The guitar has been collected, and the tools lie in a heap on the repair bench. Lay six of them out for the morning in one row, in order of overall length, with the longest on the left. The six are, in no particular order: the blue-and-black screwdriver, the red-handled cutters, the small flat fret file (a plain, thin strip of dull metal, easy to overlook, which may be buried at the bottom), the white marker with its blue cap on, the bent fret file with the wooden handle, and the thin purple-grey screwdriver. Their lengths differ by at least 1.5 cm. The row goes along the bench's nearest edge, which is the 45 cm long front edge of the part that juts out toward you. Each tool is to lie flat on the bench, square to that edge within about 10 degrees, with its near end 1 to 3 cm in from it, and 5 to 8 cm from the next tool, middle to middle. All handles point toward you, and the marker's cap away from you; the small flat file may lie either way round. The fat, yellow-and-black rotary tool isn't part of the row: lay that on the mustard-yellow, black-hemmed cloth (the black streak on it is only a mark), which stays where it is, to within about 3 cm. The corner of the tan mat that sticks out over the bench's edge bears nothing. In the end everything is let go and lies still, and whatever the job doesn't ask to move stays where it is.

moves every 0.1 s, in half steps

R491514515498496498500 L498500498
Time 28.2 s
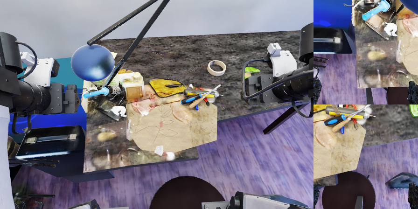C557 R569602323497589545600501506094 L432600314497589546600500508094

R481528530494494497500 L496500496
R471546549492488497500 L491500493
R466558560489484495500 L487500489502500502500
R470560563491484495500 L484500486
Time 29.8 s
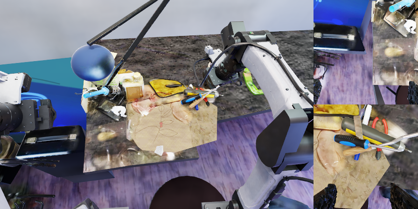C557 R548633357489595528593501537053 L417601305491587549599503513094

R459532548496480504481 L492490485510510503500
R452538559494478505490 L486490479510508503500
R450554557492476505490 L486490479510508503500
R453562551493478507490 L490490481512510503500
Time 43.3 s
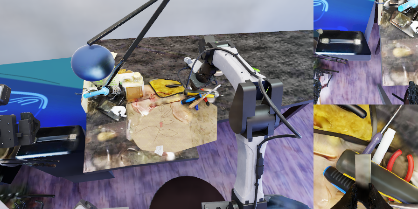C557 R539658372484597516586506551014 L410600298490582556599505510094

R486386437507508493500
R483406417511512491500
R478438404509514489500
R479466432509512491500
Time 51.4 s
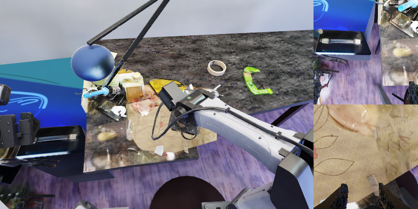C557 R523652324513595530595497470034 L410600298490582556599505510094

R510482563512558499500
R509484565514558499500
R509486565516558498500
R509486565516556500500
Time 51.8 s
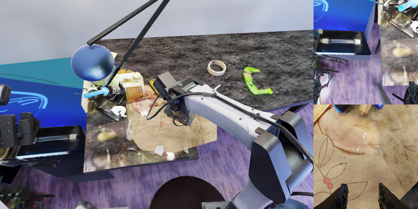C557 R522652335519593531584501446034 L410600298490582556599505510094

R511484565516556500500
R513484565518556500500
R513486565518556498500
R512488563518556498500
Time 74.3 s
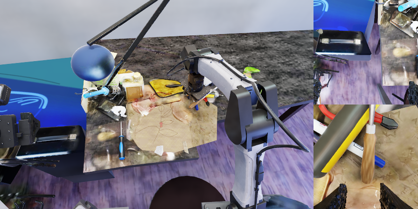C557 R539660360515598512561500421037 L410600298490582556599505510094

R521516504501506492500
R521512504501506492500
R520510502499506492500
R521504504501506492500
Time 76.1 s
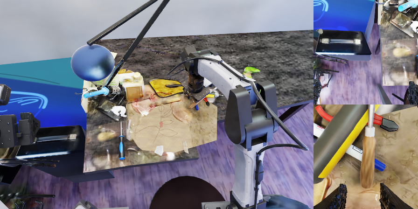C557 R539662360516598512560500420037 L410600298490582556599505510094

R514500503499504494500
R512500501499504494500
R512500501499504494500
R512500501500504496500
R512500501
R512500501
R512500501
R514506501500506496500
R516510502500508496500
R514512501500508496500
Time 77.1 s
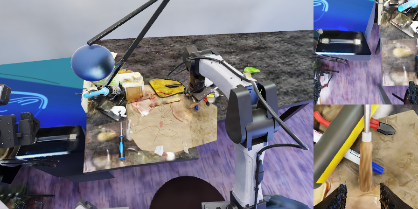C557 R541662361517598512558500419037 L410600298490582556599505510094

R512516501500508498500
R512520501500508498500
R510518501502506498500
R510520503
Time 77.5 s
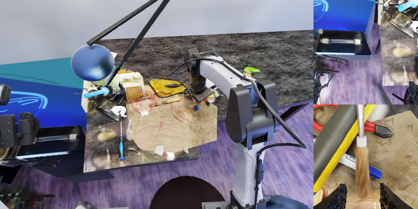C557 R542664360517598511556499417037 L410600298490582556599505510094

R508520503
R507516505
R507518505
R507522505
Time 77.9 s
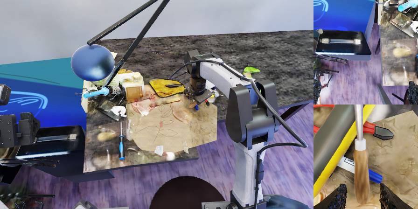C557 R543666361517598511555500417037 L410600298490582556599505510094

R506520503
R507522505500498498500
R507520505
R506520503
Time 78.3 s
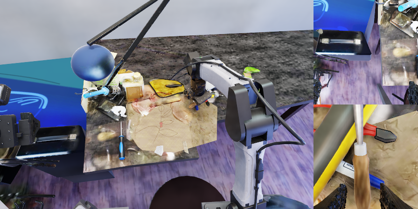C557 R543669361517598511555500416037 L410600298490582556599505510094

R506522503
R504522504
R504520504
R504514502
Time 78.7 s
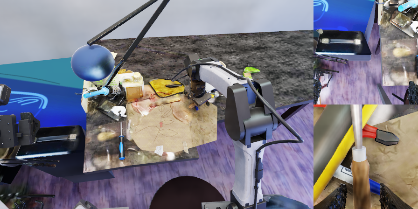C557 R544671361517598511554500416037 L410600298490582556599505510094

R504510502
R504506502500496498495
R504506500498496498495
R504506500498496498490
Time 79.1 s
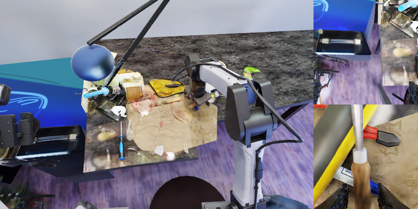C557 R544671361517598512554500416032 L410600298490582556599505510094

R504506500498496498490
R502506500498496498490
R502504500498496498490
R502504500498496498490
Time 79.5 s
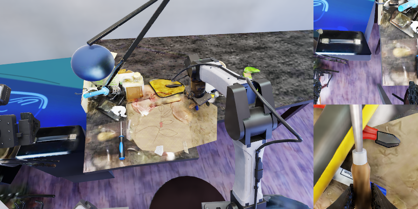C557 R544672361517598511554500416019 L410600298490582556599505510094

R502504500500496498491
R502504500498496498495
R502504500498496498495
R502502500498496498495
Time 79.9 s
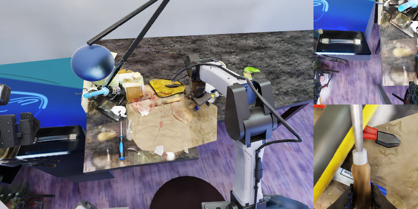C557 R544672361517598511555500416019 L410600298490582556599505510094

R502502500498496498505
hold
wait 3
R500462504504498500500
R499422510508498501500
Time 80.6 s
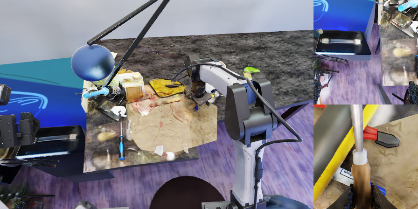C557 R544671361518598511556499417019 L410600298490582556599505510094

R480380502510496503500
R463344490513494505500
R442370466509490505500
R426400443505486506500
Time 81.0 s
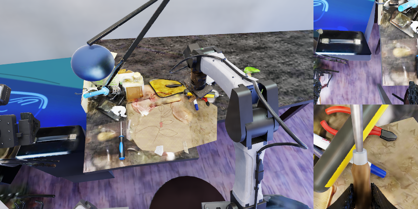C557 R540659362516598514559502419019 L410600298490582556599505510094

R413434433501482506500
R430456443501488506500
R434468442499490506500
R432470441499490508500
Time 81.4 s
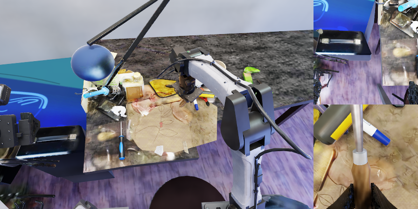C557 R529657355516598513567499425019 L410600298490582556599505510094

R421466438501486510500
R432462449503490512500
R428460449503488514500
R427458451506488516500
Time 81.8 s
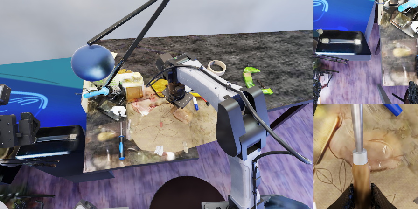C557 R519658348514598512573498432019 L410600298490582556599505510094

R416460446504486516500
R431460457506490516500
R427462455503490514500
R427466455501488514500
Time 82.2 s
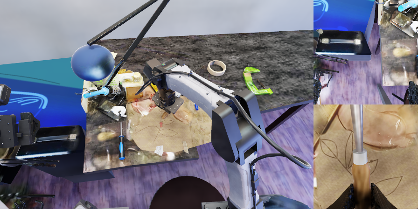C557 R509658343511599512579498439019 L410600298490582556599505510094

R416470448501486512500
R429470457501490512500
R425472455499488512500
R423474458497488512500
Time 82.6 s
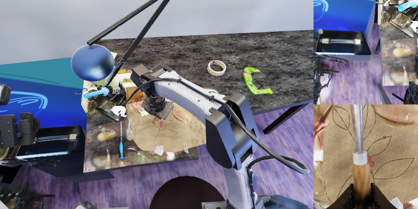C557 R499657337508599513584500446019 L410600298490582556599505510094

R415480450497486512500
R431486457495490509500
R428492449493488509500
R426488449495488509500
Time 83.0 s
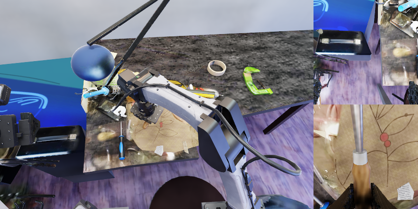C557 R489657332505599513589501454019 L410600298490582556599505510094

R416486442495486511500
R433484451495490509500
R430484449495488509500
R432484447495488509500
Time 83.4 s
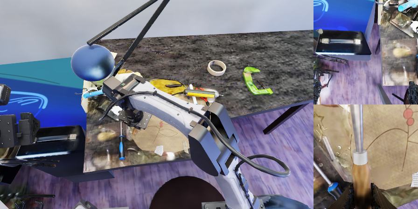C557 R478657326502599513593503462019 L410600298490582556599505510094

R422484442495486509500
R436486448495490509500
R432486445495486509500
R434486444495484509500
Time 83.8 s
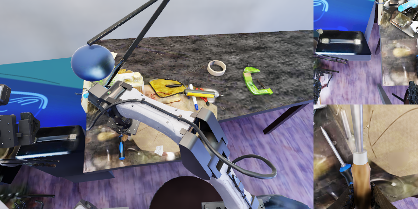C557 R469657320499599513595504470019 L410600298490582556599505510094

R426484445495482509500
R419486436495476509500
R416488430495470507500
R438488442494476505500
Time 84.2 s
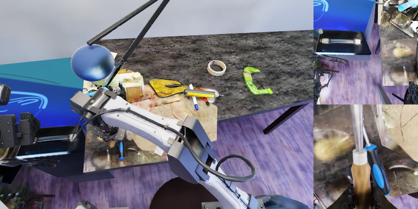C557 R456657314495599513598507482019 L410600298490582556599505510094

R444496445494474503500
R448504447494472501500
R451518451494468499500
R457528450494464497500
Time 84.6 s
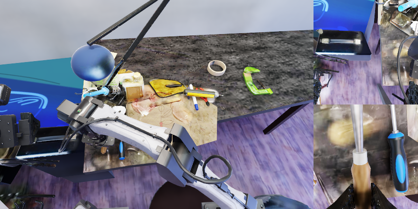C557 R448660309494599513600506495019 L410600298490582556599505510094

R467534457494464497500
R473530469494466499500
R479528476494474501500
R482526480494482503500
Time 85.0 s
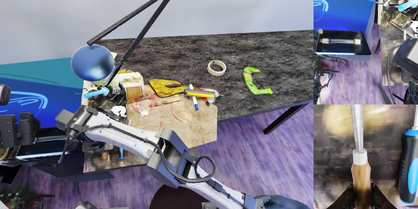C557 R447668307498599510600501509019 L410600298490582556599505510094

R482520480494488505500
R486522481494492503500
R488524483494496501500
R492524483492498501500
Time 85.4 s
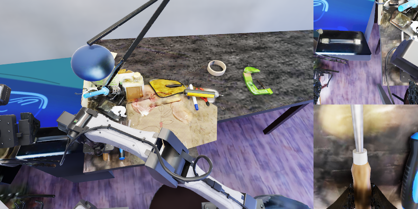C557 R447671307500600509599499512019 L410600298490582556599505510094

R492520485494498503500
R490508485494498505500
R489506487494500505500
R487506491495500507500
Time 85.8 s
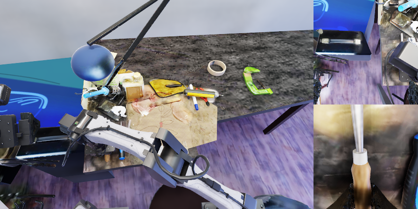C557 R448674306502600508599497512019 L410600298490582556599505510094

R487510491494502505500
R487506489495500507500
R487504489497500506500
R487500489497500506500
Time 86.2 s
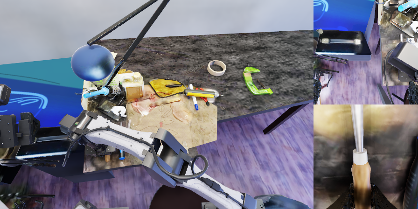C557 R448675306502600508599497513019 L410600298490582556599505510094

R487500489497500506500
R487500489497500506500
R487500489497500506500
R487500489497500506500
R487500489497500506500
R491500491496500504500
R493500493
R493500495496502504514
R493500493496502504513
R493498495496502504509
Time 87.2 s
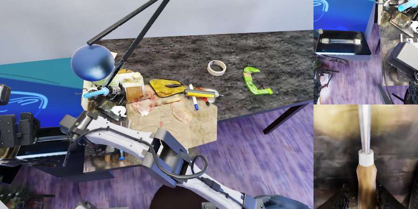C557 R447676306500600507599499513031 L410600298490582556599505510094

R497494494
R497492494
R499492494
R496444496503500508500
R492396499506500516500
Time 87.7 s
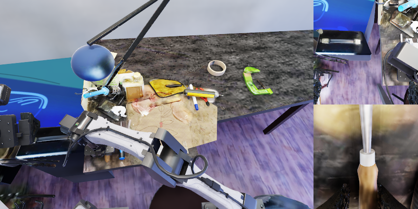C557 R446676306499600506599500513031 L410600298490582556599505510094

R513354505508508519519
R513358507508510519519
R533332509508516521511
R557372524504526516506
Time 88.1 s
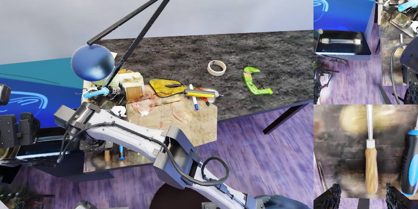C557 R447660307490599511599509510050 L410600298490582556599505510094

R582412538499534510506
R587438549497538510500
R578452556499538512500
R566452556502536516500
